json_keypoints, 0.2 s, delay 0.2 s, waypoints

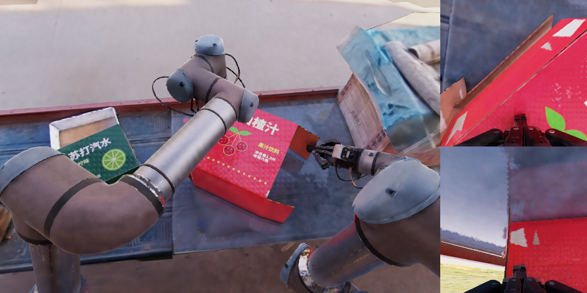R 509 -331 116, 56 67 -48, -77 64 0, 2. L 564 -20 185, -26 -8 -96, 27 -96 0, 1. Camera 60 25 995, 48 -4 -87, -8 -100 0
{"right": {"points": [442.1, -412.0, 173.6, 517.7, -338.0, 116.0, 501.1, -324.1, 116.1]}, "left": {"points": [595.8, -10.3, 300.8, 567.0, -29.5, 185.5, 561.4, -9.7, 185.4]}}

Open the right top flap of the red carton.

{"right": {"points": [458.2, -420.4, 176.5, 529.3, -344.2, 116.2, 512.1, -331.1, 116.2]}, "left": {"points": [596.1, -10.5, 300.9, 566.9, -29.2, 185.5, 561.5, -9.9, 185.5]}}
